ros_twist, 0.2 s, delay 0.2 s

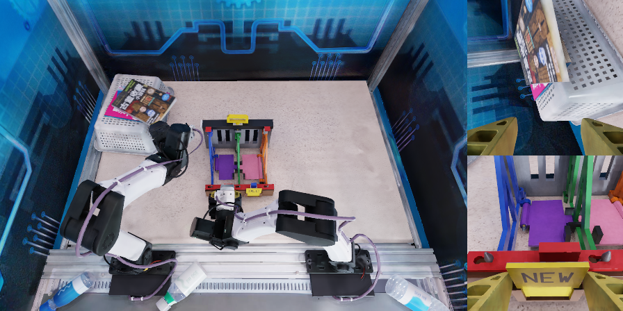R 211 47 65, 93 1 -37, 0 -100 0, 51. L 387 266 173, 79 48 -38, -33 -20 -92, 45. Camera -151 12 970, 49 1 -87, 0 -100 -1

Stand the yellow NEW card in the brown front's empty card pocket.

right_twist: {linear: {x: 0.000, y: 0.000, z: 0.000}, angular: {x: 0.00, y: 0.00, z: 0.00}}
right_gripper: {position: 0.070}
left_twist: {linear: {x: 0.040, y: 0.054, z: -0.016}, angular: {x: 0.21, y: -0.50, z: -0.15}}
left_gripper: {position: 0.032}
